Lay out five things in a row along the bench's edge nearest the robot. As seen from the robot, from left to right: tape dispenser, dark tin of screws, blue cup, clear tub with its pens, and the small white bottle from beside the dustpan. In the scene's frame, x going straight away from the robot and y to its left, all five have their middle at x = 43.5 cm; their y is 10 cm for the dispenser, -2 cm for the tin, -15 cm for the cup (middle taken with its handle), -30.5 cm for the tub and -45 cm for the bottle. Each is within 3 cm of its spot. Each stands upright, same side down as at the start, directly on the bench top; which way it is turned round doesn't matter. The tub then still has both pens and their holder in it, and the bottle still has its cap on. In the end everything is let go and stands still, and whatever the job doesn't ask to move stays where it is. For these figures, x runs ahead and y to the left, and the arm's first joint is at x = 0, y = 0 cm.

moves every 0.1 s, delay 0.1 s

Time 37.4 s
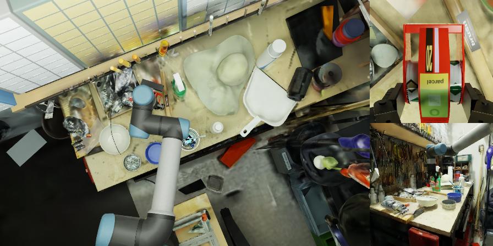C586 R465860293500600500595500470052

hold
R497499496
R494499491
R486500479
R479501470
R468501455
R462501447
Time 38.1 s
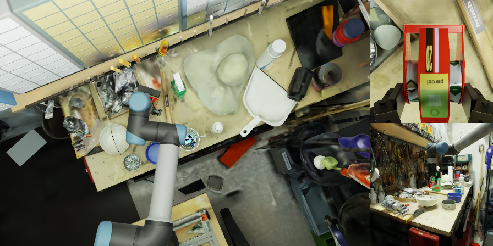C586 R460860285500600500595500470052

R457501439
R457501438
R456501437
R456501437
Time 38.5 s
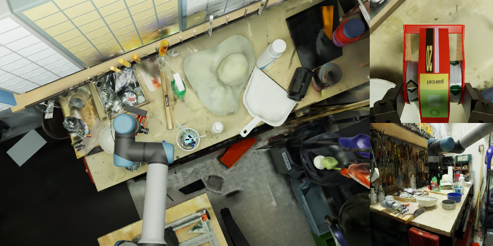C586 R446860264500600500595500470052

R455501437
R456502436
R456502436
R456502436
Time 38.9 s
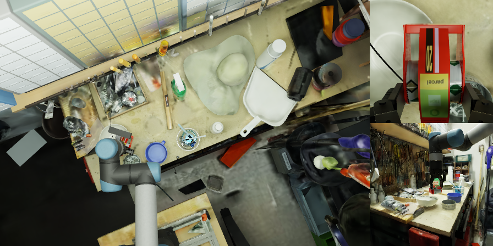C586 R431859242500600500595500470052

R458502438
R460502441
R468510452
R474517461
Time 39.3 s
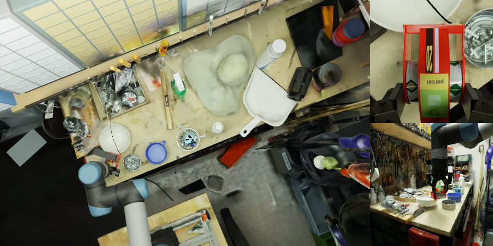C586 R417860220500600500595500470052

R485532477
R491540486
R497540495
R498532496
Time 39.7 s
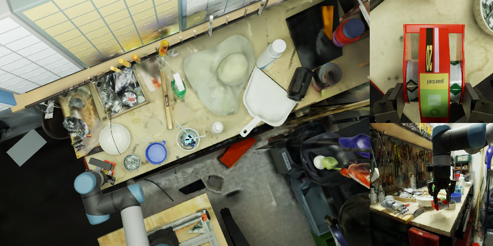C586 R411870213500600500595500470052

R499521498
R499517497
R499510497
R500507497
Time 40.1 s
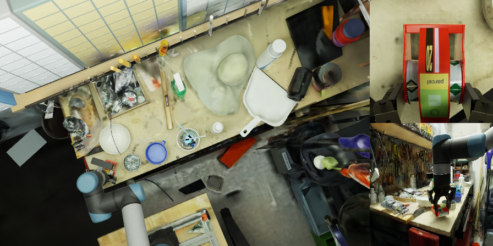C586 R411877213500600500595500470052

R500503498
R500503498
R499503498
R499503498
R499502498
R500501499
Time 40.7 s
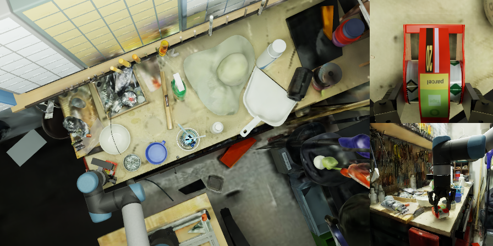C586 R411877212500600500595500470052

hold
hold
R500501500500500500518
R500500500500500500518
R500494500500500500518
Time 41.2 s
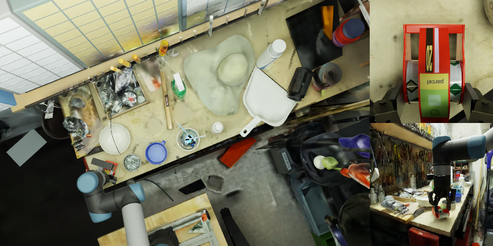C586 R411878212500600500595500470055

R500487500500500500513
R500468500
R500454501
R500444501
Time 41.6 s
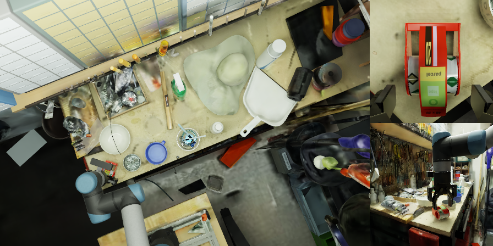C586 R411871212500600499595500470070

R499444501
R500457501501500500515
R500469501501500500515
R500487501501500500514
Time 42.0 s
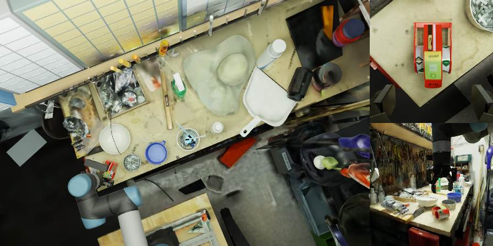C586 R411854212500600499595500470083

R500492501
R500497501
R500497501
R500498501
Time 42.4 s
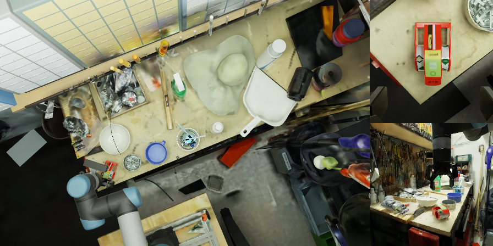C586 R411852212500600500595500470085

R500498501
hold
hold
hold
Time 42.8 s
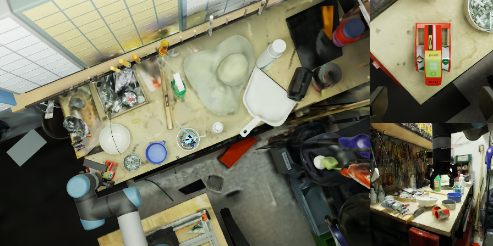C586 R411852212500600500595500470085

hold
hold
hold
hold
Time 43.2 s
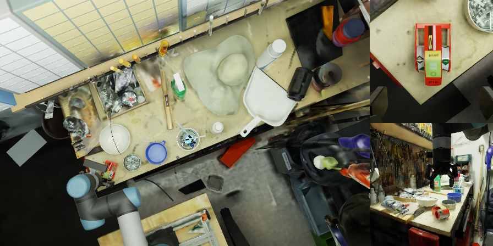C586 R411852212500600500595500470085

hold
hold
hold
hold
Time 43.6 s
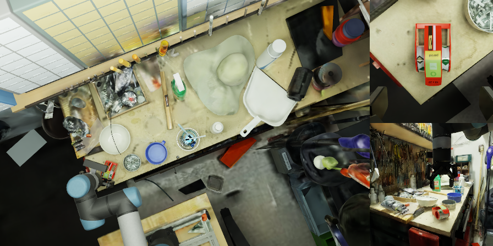C586 R411852212500600500595500470085

done
